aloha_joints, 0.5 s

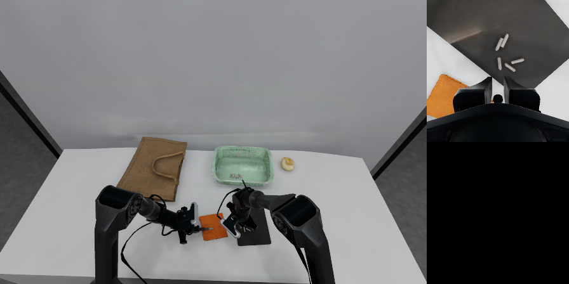R joints 30 124 -68 1 39 -102, 301 -91 56, 0 0 -100, -69 -72 0, 15. L joints -16 125 -44 86 -33 -21, 280 92 38, 8 -61 -79, 99 10 2, 13. Camera -89 -12 989, 67 4 -74, 4 -100 -2
[-0.279, 2.180, -0.762, 1.497, -0.577, -0.360, 0.13, 0.520, 2.159, -1.193, 0.013, 0.685, -1.786, 0.15]

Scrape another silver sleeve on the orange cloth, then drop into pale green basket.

[-0.279, 2.180, -0.762, 1.497, -0.577, -0.360, 0.00, 0.549, 2.230, -1.147, 0.014, 0.565, -1.857, 0.15]
